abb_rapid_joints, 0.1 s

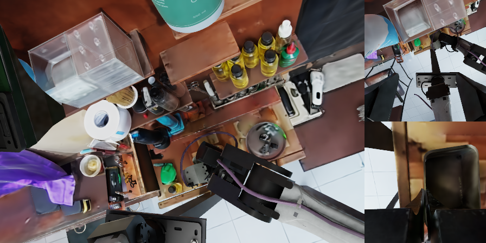R joints 67 197 108 28 -25 -39, 118 179 96, -22 57 -79, 93 38 1, 1. L joints 18 71 99 -92 8 16, 196 278 827, 47 0 -88, -1 -100 0, 87. Camera 147 20 1070, 14 28 -95, 4 -96 -27
T_ROB_R: MoveAbsJ [66.7,197.5,107.7,28.3,-25.2,-39.1], vmax, fine, tool0;
T_ROB_R: g_MoveTo 1.4;
T_ROB_L: MoveAbsJ [17.8,70.8,99.4,-91.5,8.3,16.3], vmax, fine, tool0;
T_ROB_L: g_MoveTo 87.0;

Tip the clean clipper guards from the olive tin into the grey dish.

T_ROB_R: MoveAbsJ [68.3,205.0,116.4,31.3,-31.7,-37.3], vmax, fine, tool0;
T_ROB_R: g_MoveTo 0.0;
